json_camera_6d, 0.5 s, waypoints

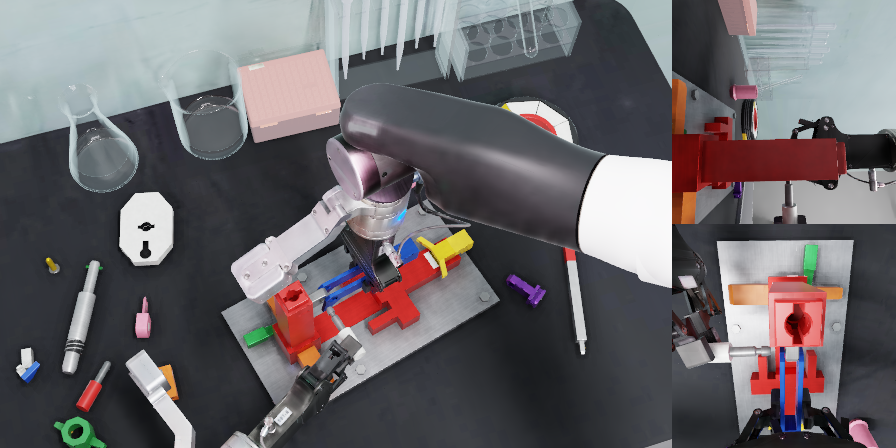R 31 53 1063, -4 46 89, -51 -78 37, 18. L 12 133 1021, 66 -67 33, 0 -44 -90, 13. Camera 1089, 0 -44 -90
{"right": {"position": [0.031, 0.053, 1.063], "rotation": [-0.859, 0.437, -0.267, -0.510, -0.776, 0.372], "gripper": 0.018}, "left": {"position": [0.012, 0.133, 1.021], "rotation": [-0.748, -0.594, 0.296, -0.005, -0.441, -0.898], "gripper": 0.013}}

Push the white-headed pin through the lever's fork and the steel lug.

{"right": {"position": [0.023, 0.056, 1.061], "rotation": [-0.856, 0.446, -0.261, -0.515, -0.776, 0.363], "gripper": 0.000}, "left": {"position": [0.012, 0.133, 1.021], "rotation": [-0.747, -0.595, 0.296, -0.004, -0.441, -0.898], "gripper": 0.000}}
